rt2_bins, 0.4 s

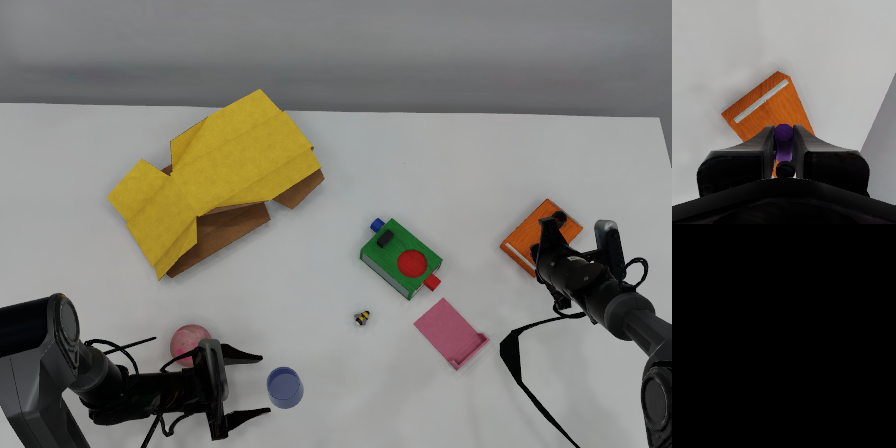R 424 -295 104, 57 2 -82, 78 27 56, 13. L 207 160 70, 19 -84 -51, 98 21 0, 74. Camera 37 43 1065, 41 0 -91, 2 -100 1

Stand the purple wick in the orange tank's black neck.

0 143 119 138 177 132 97 255 128 128 128 128 128 128 65
